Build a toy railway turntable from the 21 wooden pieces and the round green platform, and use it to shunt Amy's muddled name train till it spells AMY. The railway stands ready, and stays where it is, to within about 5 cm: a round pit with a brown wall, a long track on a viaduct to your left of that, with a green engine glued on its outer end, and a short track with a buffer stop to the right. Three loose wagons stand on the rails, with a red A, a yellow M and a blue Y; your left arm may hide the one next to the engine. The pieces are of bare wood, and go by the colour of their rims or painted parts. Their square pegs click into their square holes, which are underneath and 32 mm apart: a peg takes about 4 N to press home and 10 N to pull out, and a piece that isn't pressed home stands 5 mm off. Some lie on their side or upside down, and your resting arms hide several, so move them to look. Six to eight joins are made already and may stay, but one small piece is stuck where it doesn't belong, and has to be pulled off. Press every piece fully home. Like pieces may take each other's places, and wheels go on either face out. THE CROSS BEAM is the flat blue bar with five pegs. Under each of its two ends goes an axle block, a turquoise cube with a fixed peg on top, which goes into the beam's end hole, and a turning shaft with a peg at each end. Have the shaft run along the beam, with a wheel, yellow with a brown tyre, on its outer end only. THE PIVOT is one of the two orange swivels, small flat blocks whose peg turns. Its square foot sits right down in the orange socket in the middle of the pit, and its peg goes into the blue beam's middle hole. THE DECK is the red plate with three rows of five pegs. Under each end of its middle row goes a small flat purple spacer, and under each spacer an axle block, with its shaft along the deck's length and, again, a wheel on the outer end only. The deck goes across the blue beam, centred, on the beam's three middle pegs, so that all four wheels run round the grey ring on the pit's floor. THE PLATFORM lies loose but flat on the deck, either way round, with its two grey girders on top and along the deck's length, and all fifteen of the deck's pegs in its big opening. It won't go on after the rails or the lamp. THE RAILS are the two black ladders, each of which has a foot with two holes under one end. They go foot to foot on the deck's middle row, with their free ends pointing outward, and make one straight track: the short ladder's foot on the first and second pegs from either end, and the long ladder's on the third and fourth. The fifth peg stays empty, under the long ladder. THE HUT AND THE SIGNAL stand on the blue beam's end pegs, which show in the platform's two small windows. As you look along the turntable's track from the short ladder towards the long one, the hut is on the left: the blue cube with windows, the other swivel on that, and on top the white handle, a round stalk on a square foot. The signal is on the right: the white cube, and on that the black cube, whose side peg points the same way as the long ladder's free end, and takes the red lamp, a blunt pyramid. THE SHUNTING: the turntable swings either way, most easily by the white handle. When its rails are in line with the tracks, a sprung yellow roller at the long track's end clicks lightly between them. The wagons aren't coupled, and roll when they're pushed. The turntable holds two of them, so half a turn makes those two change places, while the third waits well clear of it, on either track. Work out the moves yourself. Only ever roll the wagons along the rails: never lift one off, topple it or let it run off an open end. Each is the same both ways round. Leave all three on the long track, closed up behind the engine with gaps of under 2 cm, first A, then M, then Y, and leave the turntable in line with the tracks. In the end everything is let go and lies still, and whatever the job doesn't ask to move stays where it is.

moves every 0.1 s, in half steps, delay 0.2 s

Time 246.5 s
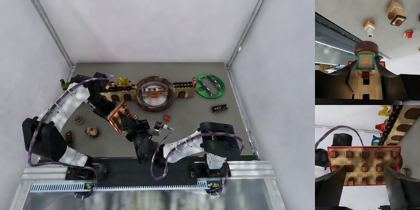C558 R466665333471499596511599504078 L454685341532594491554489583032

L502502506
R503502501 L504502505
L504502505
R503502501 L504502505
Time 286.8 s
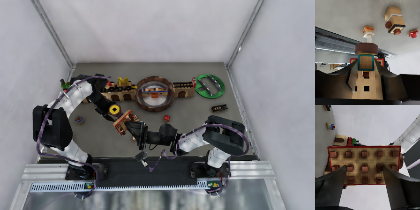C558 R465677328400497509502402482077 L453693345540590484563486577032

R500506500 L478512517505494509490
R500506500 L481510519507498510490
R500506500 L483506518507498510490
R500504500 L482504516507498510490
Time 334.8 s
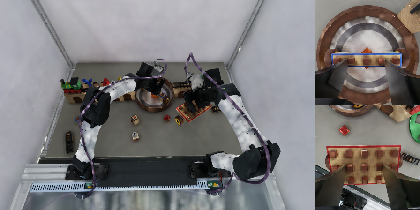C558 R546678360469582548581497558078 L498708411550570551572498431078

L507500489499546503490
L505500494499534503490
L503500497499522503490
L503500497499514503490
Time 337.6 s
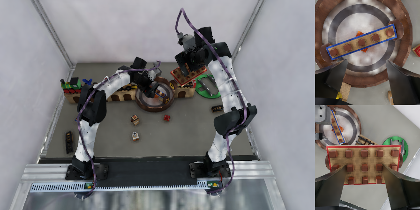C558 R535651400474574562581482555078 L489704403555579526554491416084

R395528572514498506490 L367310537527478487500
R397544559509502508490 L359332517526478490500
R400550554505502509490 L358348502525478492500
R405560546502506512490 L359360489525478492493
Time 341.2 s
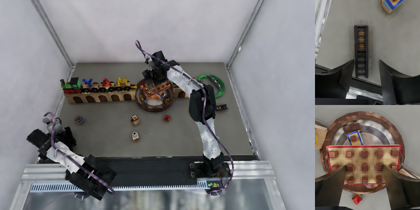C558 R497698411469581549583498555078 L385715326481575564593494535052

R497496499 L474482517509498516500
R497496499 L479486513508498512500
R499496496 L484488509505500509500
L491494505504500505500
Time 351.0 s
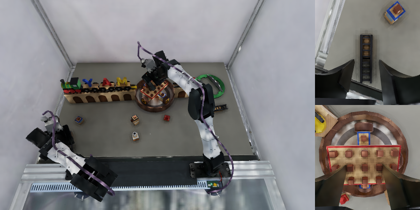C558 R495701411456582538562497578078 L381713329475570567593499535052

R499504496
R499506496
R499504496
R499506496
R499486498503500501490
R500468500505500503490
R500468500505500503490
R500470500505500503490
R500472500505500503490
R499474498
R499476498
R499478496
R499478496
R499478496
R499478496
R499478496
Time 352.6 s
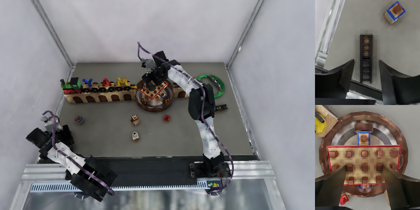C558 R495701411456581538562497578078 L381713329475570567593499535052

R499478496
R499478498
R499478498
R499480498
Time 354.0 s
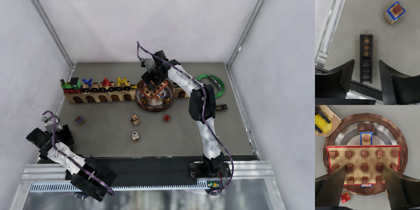C558 R495698410455581539562497578078 L381713329475570567593499535052

R499500504
R499500504
R499498504
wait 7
R500506500
R499506498
R499506498
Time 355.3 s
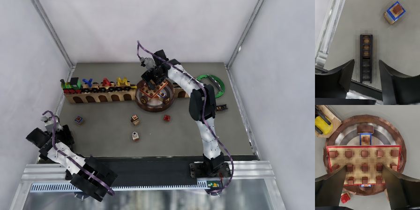C558 R495698410455580540562496578078 L381713329475570567593499535052

R503506501
R508504504
R508504504
R506504505
R501504502
R497504499
R497508497
R497510497
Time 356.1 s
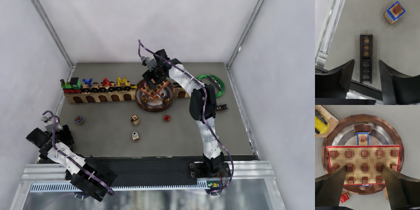C558 R496697411455580540563496578078 L381713329475570567593499535052

R497510497
R497510497
R497510499
R499510498
R500508500
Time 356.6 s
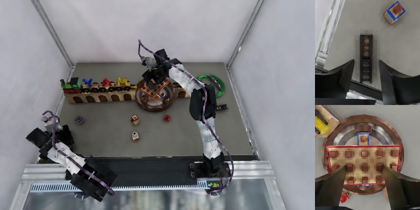C558 R496697411455580540562496578078 L381713329475570567593499535052

R502508499
R500508500
R500508500
R500506500
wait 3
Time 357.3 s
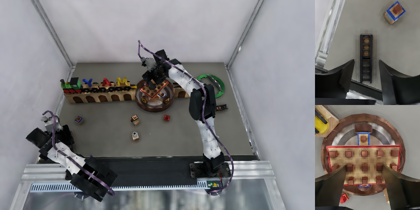C558 R496698411455580539562497578078 L381713329475570567593499535052

hold
R496492495
R493488490
R495488491
R496488493
R496494495
R496500495
R496504495
R496510495499500498490
R496516495
R496520495497500499490
R499528490495500497490
R500536487492500496490
R502538487492502494490
R502540485492502494490
R505542482489502493490
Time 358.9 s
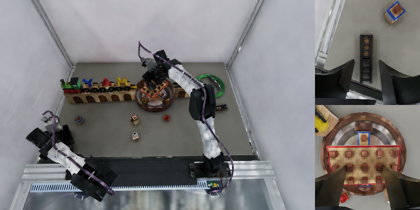C558 R496699411456581538562497578078 L381713329475570567593499535052

R508544479489502491490
R507544477487502492490
R509548476487502492490
R502528487494502495490
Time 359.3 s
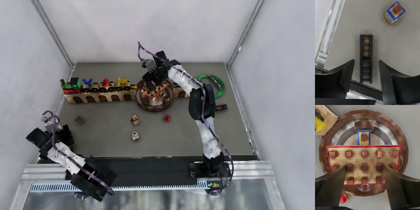C558 R496701410456582537562497578078 L381713329475570567593499535052

R495508497503500501490
R495508497
R494508495
R498508492
R498508492
R498508492
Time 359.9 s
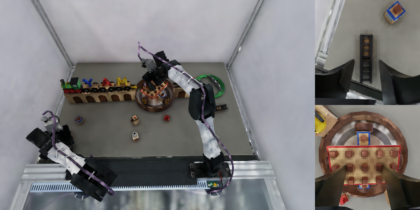C558 R496701411456581538562497578078 L381713329475570567593499535052

R498508492
R498508492
R498508492
R500508492
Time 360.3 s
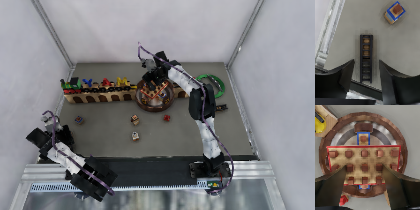C558 R495701411455580539562497578078 L381713329475570567593499535052

R500508492
R501508491
R501508491495502497490
R501508491
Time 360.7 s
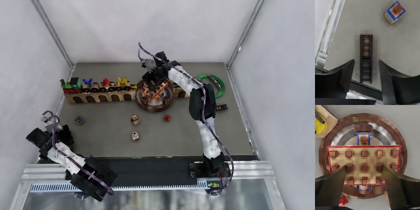C558 R495701411455580540562496578078 L381713329475570567593499535052

R501508491
R504508492
R504508492
R505508494
R505508494
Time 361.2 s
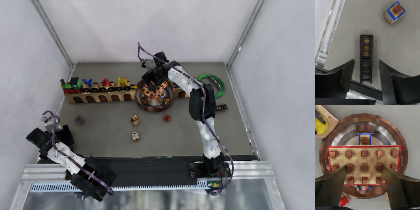C558 R495701411455580540562496578078 L381713329475570567593499535052

R504488499502500499490
R503468503508498504490
R503468503508498504490
R503468503507498502490
R501472502507498502490
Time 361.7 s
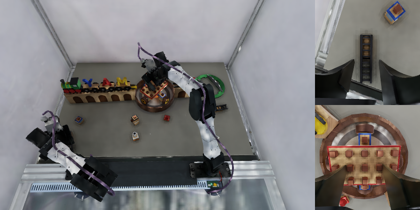C558 R495701411455580540563497578078 L381713329475570567593499535052

R503474501507500502490
R502476499505500503490
R504478499505500503490
R503476503505500503490
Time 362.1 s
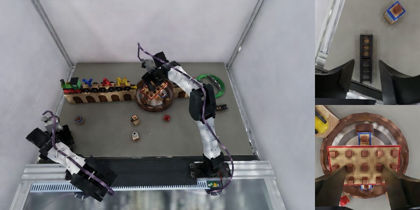C558 R495701410455580539562497578078 L381713329475570567593499535052

R504476505507500502490
R504476507507500502490
R504476507507500502490
R504476507507500502490
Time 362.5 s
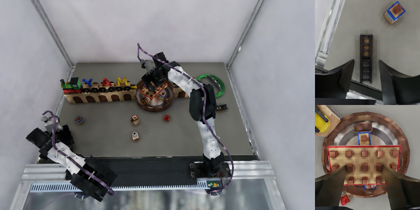C558 R495701409455580539562497578078 L381713329475570567593499535052

R504478507505500503490
R504478507507500502490
R502478508508500504490
R501478510508500504490
R500480513508500504490
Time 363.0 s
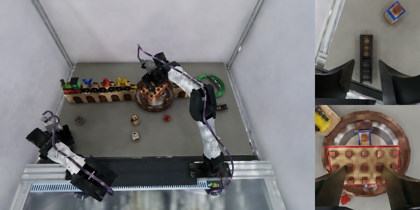C558 R495701409455581539562497578078 L381713329475570567593499535052

R496480514508500504490
R496480514508500504490
R496480514506500505490
R498476507506500505490
R497470499505500503490
R497472497
R497478499
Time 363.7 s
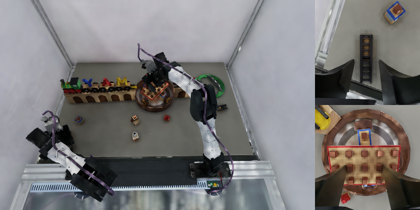C558 R495700408455580539562496578078 L381713329475570567593499535052

R502492506502494499490
R501506510499488498490
R499510511497490499490
R495512512497488499490
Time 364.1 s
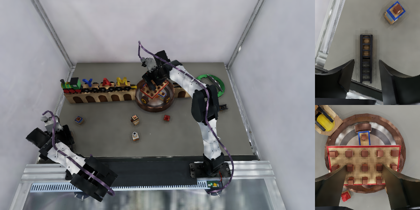C558 R496696408454579541561495579078 L381713329475570567593499535052

R496526514496486499490
R494536508493488498490
R493544504491490497490
R492548500489494497490
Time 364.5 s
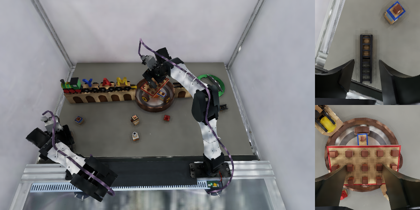C558 R496692410452577542558492581078 L381713329475570567593499535052

R492544500489494497490
R490542501491496499490
R490540503491496499490
R492538500491496499490
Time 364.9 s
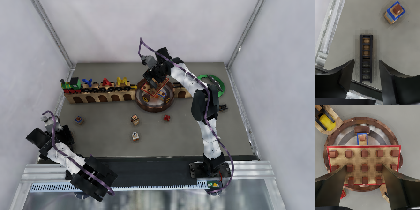C558 R496693410452578540557493582078 L381713329475570567593499535052

R496528499494498500490
R497510499
R500494500
R500492500
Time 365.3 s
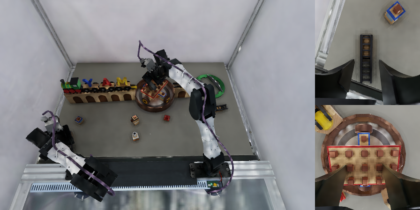C558 R495699410452580536555496583078 L381713329475570567593499535052

R502492499
R503492501
R503492501
R503492501
R500492500
R500492500
R500492500
R500492500
R496496493
R494500487
R494500487
R499500490
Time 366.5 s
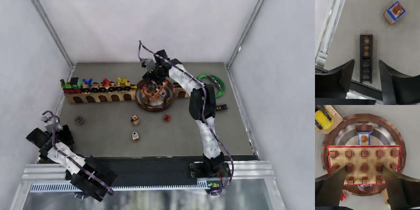C558 R495699410452580536555496583078 L381713329475570567593499535052

R498502494497502499490
R496508495
R498514494
R498520494495502497490
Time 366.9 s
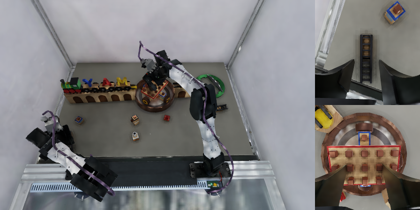C558 R496699410452580536555496583078 L381713329475570567593499535052

R500526492492502496490
R502534487492502494490
R504536486490502495490
R503538484489502493490
R507534487492502494490
R510532491492502494490
R509534482489502493490
R507534477487502493490
R497530476490500495490
R489528478491500497490
R488522489493500498490
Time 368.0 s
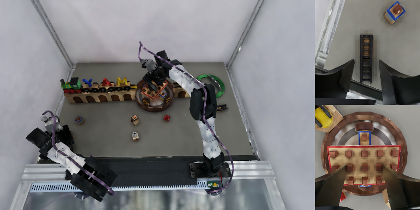C558 R496700409452580535555497583078 L381713329475570567593499535052

R487518500497500499490
R495518506
R503518510499504496490
R509522503496504495490
R514524498494504494490
R509534489491502492490
R502546479487502492490
R506550477484502490490
R510554478484502490490
R503532489492502494490
R494512502500502500490
R495512504
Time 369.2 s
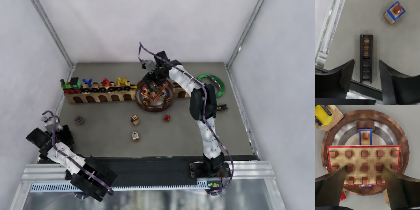C558 R496700409452581535555497583078 L381713329475570567593499535052

R494512502
R496514501
R496514499
R496514499
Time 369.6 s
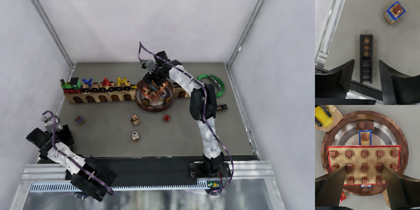C558 R496700409452580535555497583078 L381713329475570567593499535052

R497514499
R497514499
R497514499
R497514499
R499516496
R499516496
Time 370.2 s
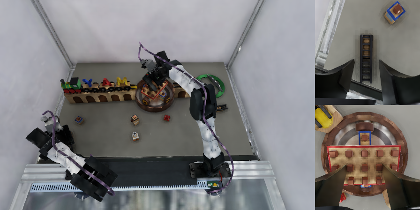C558 R495700410452580536556497583078 L381713329475570567593499535052

R499516496
R501514496
R501514497
R502512499
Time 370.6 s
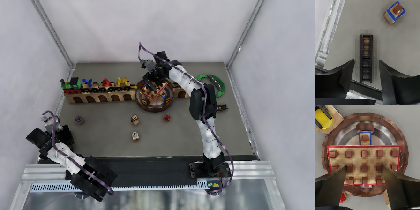C558 R495700409452580536556497583078 L381713329475570567593499535052

R502508499
R502506499
R504506499
R504504499
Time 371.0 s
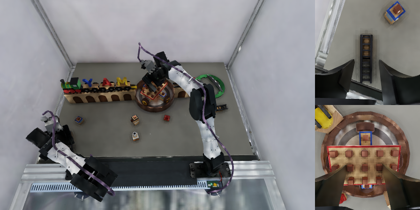C558 R495701409452580536556497583078 L381713329475570567593499536052

R502504499
R504504499
R502504499
R502504499
R504504499
R502504499
R502504499
R502486499503500501490
R500470500505500503490
R500470500505500503490
R500470500505500503490
R503472503
R506474506
R507476508
R509478510
R507478508
R507478508
R504478507
R504478507
R504478507
R504478507
R504478507
R504478505
R502480506
R499480504
R497480503
R494480502
R494482502
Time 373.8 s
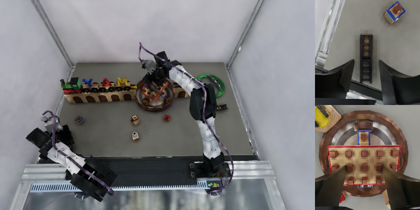C558 R496701410453581536556497583078 L381713329475570567593499535052

R494484502
R494484502
R494486502
R494486502
R496488501
R496490501
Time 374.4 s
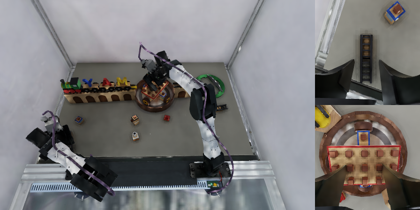C558 R496700410452580536556496583078 L381713329475570567593499536052

R498494501
R498500501
R499504503
R499504503
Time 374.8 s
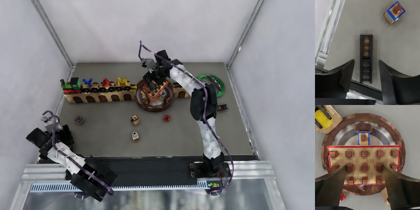C558 R496698410452579537556496583078 L381713329475570567593499536052

R499504503
R498504501
R500504500
R500506500
R500506500
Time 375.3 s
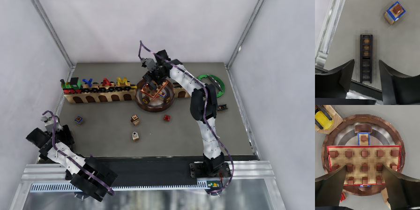C558 R495698410451579537556496583078 L381713329475570567593499536052

R500506500
R498502494
R498500492
R498500492
R500500494
R498506494
R500514494
R500520494495500497490
R500528492495500497490
R504538486490502495490
R507544483487502493490
R507548481487502493490
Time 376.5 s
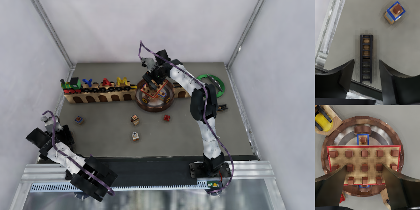C558 R495697411451578538556495583078 L381713329475570567593499536052

R508550479487502492490
R509546482487502493490
R510538486489502493490
R507536483490502495490
R508538479489502493490
R502536479488500495490
